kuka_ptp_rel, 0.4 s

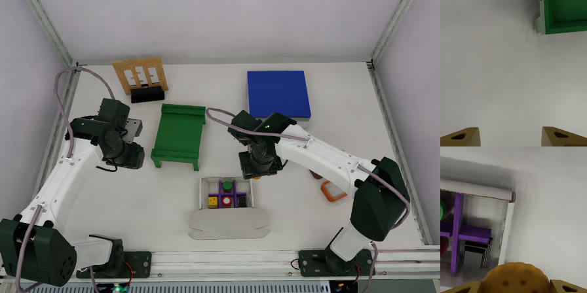R joints 45 93 77 -69 2 35, 221 -90 126, 9 3 -100, 18 -98 -1, 31. L joints -12 73 64 -67 0 -1, 249 257 154, 25 -5 -97, -18 -98 0, 31. Camera -168 6 954, 50 0 -87, -1 -100 -1

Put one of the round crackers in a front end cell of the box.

R: PTP_REL {A1 5.70, A2 8.76, A3 11.06, A4 -2.97, A5 0.97, A6 8.74}
R: GRIP(28.3)
